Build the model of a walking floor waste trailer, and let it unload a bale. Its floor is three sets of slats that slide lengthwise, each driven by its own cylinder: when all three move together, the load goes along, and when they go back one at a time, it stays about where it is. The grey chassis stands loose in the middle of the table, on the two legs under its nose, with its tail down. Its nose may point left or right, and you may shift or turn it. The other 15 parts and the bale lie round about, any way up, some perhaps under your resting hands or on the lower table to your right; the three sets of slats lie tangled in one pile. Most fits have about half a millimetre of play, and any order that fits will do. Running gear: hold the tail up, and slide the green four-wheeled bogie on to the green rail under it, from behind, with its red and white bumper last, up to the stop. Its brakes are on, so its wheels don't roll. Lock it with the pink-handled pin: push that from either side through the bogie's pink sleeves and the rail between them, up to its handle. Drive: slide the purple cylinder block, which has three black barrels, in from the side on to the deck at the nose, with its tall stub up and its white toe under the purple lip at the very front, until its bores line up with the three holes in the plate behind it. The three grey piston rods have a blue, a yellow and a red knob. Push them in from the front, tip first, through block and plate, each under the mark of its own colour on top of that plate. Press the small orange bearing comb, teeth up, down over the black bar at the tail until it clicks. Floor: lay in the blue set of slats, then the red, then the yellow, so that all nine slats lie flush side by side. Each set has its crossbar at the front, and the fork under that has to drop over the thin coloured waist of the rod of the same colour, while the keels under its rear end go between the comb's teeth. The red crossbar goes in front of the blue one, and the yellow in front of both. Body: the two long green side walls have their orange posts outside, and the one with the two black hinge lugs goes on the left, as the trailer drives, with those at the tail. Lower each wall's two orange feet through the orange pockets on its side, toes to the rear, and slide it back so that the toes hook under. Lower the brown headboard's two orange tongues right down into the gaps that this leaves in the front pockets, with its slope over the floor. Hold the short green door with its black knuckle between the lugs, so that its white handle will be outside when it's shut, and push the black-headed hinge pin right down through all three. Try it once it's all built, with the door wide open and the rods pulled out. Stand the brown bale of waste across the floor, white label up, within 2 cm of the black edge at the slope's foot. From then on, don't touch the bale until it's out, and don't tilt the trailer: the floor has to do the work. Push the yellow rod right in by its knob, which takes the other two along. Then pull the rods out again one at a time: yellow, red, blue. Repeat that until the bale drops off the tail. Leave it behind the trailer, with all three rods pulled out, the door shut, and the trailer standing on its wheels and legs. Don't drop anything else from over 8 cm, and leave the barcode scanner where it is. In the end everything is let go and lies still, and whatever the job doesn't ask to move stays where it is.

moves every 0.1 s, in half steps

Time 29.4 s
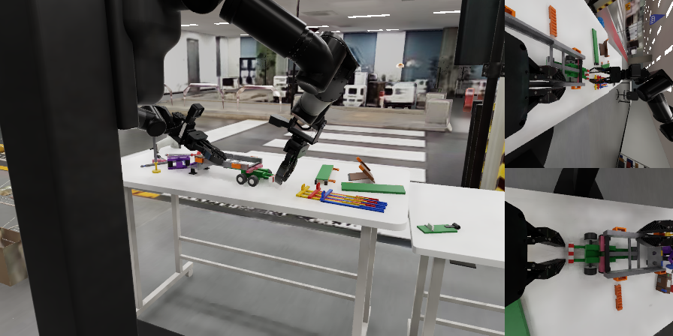C516 R524599555465592519550501586027e538502467 L472586571576547456450499413012e369521544

R501492509503500501489
R501492509
R501494509
R501496506
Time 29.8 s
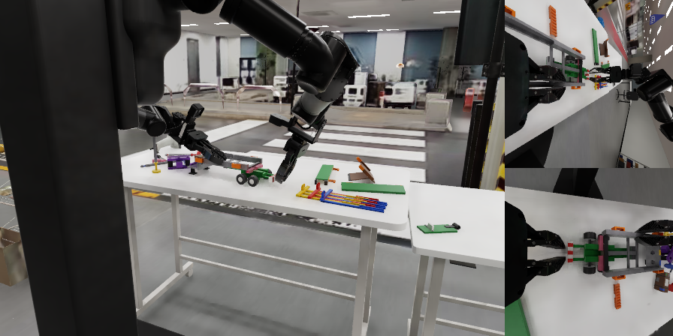C516 R524599556465591520550500586020e538502467 L472586571576547456450499413012e369521544

R502498503
hold
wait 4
R496498500
R494498501
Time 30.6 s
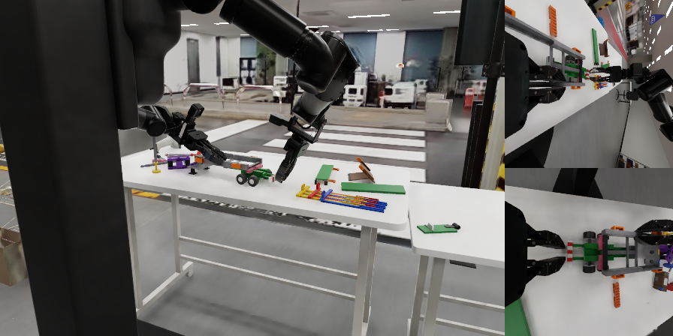C516 R524598557465591521550500586020e538501467 L472586571576547456450499413012e369521544

R492498502
R494500501
R489500504
R485500507
